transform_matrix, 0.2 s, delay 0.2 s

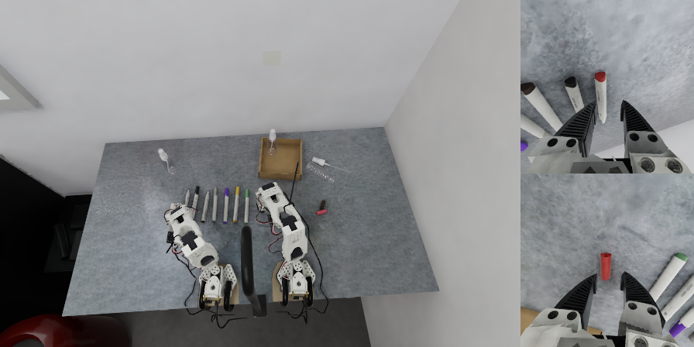R 194 -36 33, 1 -1 -100, -24 97 -1, 24. L 197 245 37, 37 21 -90, 10 96 27, 24. Camera -135 -18 891, 48 0 -88, -4 -100 -2
right matrix: -0.971 -0.239 0.005 0.194 -0.239 0.971 -0.008 -0.036 -0.003 -0.009 -1.000 0.033; gripper: 0.024
left matrix: -0.922 0.098 0.375 0.197 0.188 0.959 0.212 0.245 -0.339 0.266 -0.903 0.037; gripper: 0.024

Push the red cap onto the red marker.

right matrix: -0.971 -0.235 0.037 0.195 -0.235 0.972 0.004 -0.039 -0.037 -0.005 -0.999 0.019
left matrix: -0.916 0.093 0.389 0.197 0.191 0.956 0.222 0.244 -0.352 0.277 -0.894 0.022
